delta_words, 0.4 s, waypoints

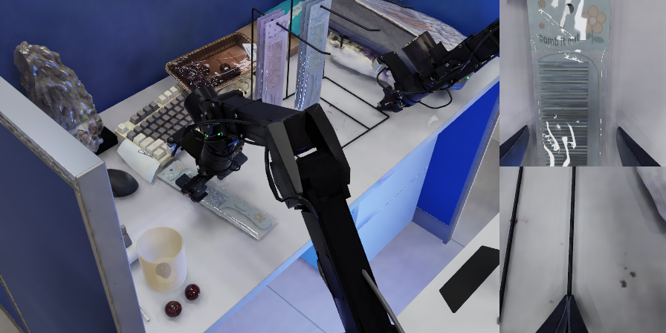R 310 831 1057, -50 78 37, 75 17 64, 4. L -81 823 789, -22 96 18, 63 0 78, 77. Camera 843, 0 70 72, 100 0 0

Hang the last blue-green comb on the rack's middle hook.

R right 1 away 1 tipright 1 close 4 L tipaway 0 close 30
